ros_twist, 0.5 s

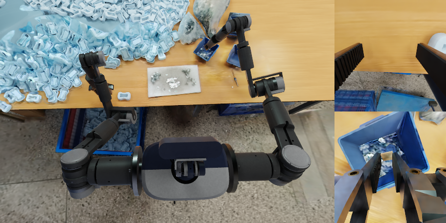R 739 -230 83, 35 7 -93, 48 -87 11, 17. L 456 430 42, -6 3 -100, 2 -100 -3, 75. Camera 2 58 1090, 30 -1 -95, -3 -100 0

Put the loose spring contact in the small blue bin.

right_twist: {linear: {x: 0.018, y: 0.005, z: -0.049}, angular: {x: -0.01, y: -0.01, z: 0.01}}
right_gripper: {position: 0.029}
left_twist: {linear: {x: 0.000, y: 0.000, z: 0.000}, angular: {x: 0.00, y: 0.00, z: 0.00}}
left_gripper: {position: 0.075}
